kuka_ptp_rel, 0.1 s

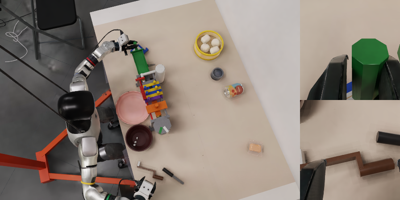R joints 12 -76 -33 18 38 13 86, 224 -331 140, 51 59 -63, 75 -66 -1, 50. L joints -5 48 32 18 -32 17 -30, 328 412 94, 96 6 -28, 6 -100 -2, 18. Camera 224 -340 1413, 7 29 -95, 97 -24 0

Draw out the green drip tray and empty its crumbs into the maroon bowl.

L: PTP_REL {A1 0.23, A2 -0.31, A3 -0.10, A4 -0.99, A5 -0.09, A6 0.43, A7 0.58}
L: GRIP(0.0)
